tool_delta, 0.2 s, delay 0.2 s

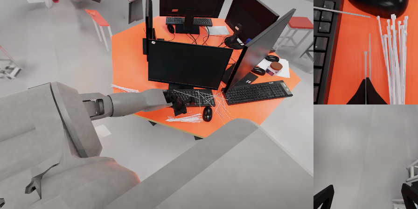R 634 724 -35, 70 63 35, 54 -13 -83, 89. L 178 844 504, 59 80 7, 11 0 -99, 1. Base. Head 58 58. Camera 875, 0 83 55, 100 0 0

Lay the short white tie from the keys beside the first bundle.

R500500500500500500499 L496501506500500500499 B500500500
